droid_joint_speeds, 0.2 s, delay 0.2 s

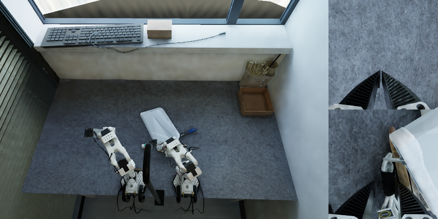R joints -31 -26 52 63 -31, 121 -46 23, 2 -1 -100, 100 -2 2, 18. L joints -36 -20 25 68 -31, 174 225 87, 27 16 -95, 96 -1 27, 0. Camera -154 -37 927, 48 2 -88, 1 -100 -2

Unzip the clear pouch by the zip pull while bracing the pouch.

[0.00, -0.04, 0.04, -0.01, 0.00, 0.87, 0.03, 0.04, -0.02, -0.05, 0.00, 1.00]
